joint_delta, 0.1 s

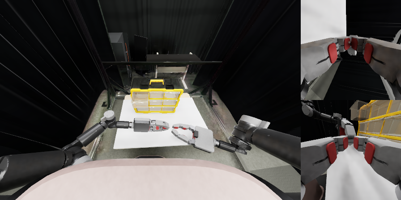R joints -48 81 27 43 -16 -125 30, 333 -174 107, 37 93 -4, 93 -37 0, 24. L joints -106 -104 118 -57 -84 57 7, 349 -144 107, 1 -99 -14, 0 -14 99, 10. Torso joints 69. Base. Camera 78 -1 724, 66 -1 -75, -1 -100 0

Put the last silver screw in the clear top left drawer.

R500500500500500500500499 L500500500499500500500499 T514 B500500500
